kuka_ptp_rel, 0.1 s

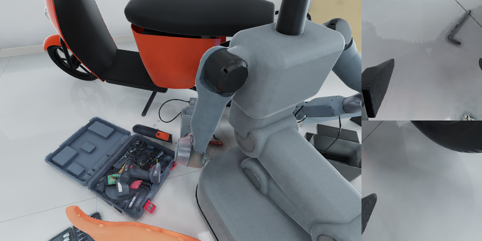R joints -105 55 30 92 24 6 -12, 290 -335 98, 76 22 -60, 28 -96 0, 101. L joints 63 -76 0 -79 -4 18 11, 474 -13 86, 62 -49 -61, -63 -78 -1, 81. Camera -390 541 1033, 62 -32 -71, -46 -89 0

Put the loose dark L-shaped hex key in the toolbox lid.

L: PTP_REL {A1 -0.79, A2 -0.75, A3 0.32, A4 1.35, A5 0.09, A6 -0.26, A7 -0.10}
L: GRIP(80.2)
